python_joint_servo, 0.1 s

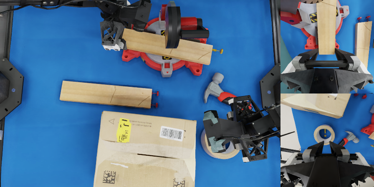R joints 26 -16 45 2 55 24, -123 -246 113, -3 4 -100, 99 16 -3, 21. L joints 29 19 17 -24 40 57, 170 52 58, -7 -33 -94, -98 19 0, 61. Camera -178 7 784, 23 0 -97, 2 -100 1
right.servo_j([0.452, -0.285, 0.779, 0.032, 0.958, 0.420])
right.gripper.move(0.021)
left.servo_j([0.509, 0.328, 0.304, -0.413, 0.689, 0.986])
left.gripper.move(0.061)

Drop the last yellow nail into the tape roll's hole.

right.servo_j([0.290, -0.404, 0.870, 0.049, 0.942, 0.311])
left.gripper.move(0.045)
